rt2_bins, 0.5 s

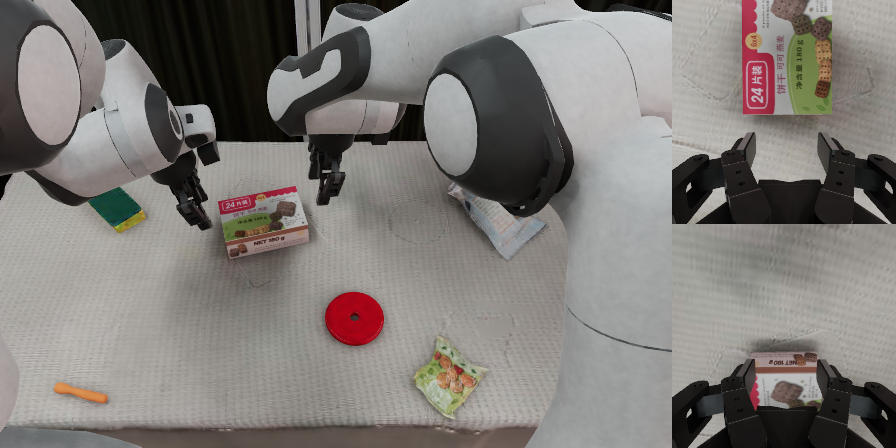R 579 28 99, -5 19 -98, -96 -28 0, 55. L 521 225 94, 6 -20 -98, -96 -30 0, 55. Camera -112 -25 837, 63 2 -77, 3 -100 0

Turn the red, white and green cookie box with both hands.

0 128 128 128 128 128 128 90 128 128 128 128 128 128 90
